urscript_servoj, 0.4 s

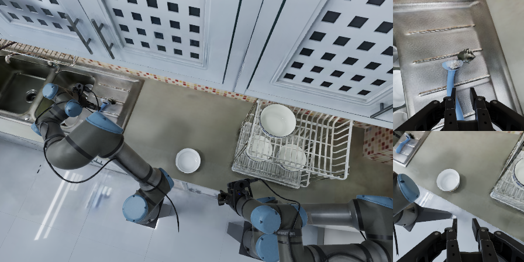R joints 14 -31 -135 -86 71 74, 169 -67 284, 27 35 -89, 48 -85 -19, 32. L joints -26 -121 -91 -63 72 76, 474 770 77, 27 -23 -93, -23 -96 17, 30. Camera 62 36 1261, 33 9 -94, 26 -97 0
servoj([0.2500, -0.5467, -2.3540, -1.5034, 1.2377, 1.2873]) # right
rq_move(162) # right
servoj([-0.4581, -2.1084, -1.5927, -1.0972, 1.2495, 1.3331]) # left
rq_move(167) # left

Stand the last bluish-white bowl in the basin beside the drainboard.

servoj([-0.7083, -1.8794, -1.8526, -1.0790, 1.2533, 1.3447]) # left
